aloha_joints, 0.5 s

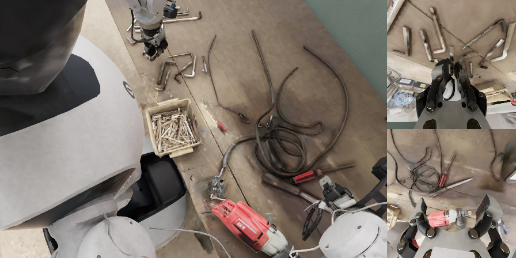R joints -46 -18 72 -114 -15 15 80, 460 -348 220, 55 14 -82, 26 -97 1, 120. L joints -58 -52 88 -129 -98 27 -2, 262 306 45, 0 0 -100, 59 -81 0, 8. Camera 145 -233 775, 14 30 -94, 91 -42 0
[-1.017, -0.910, 1.544, -2.251, -1.710, 0.474, -0.027, 0.07, -0.807, -0.318, 1.252, -1.990, -0.266, 0.254, 1.391, 1.00]

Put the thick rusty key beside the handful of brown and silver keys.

[-0.925, -0.908, 1.518, -2.222, -1.706, 0.447, 0.013, 0.00, -0.807, -0.318, 1.252, -1.990, -0.266, 0.254, 1.391, 1.00]
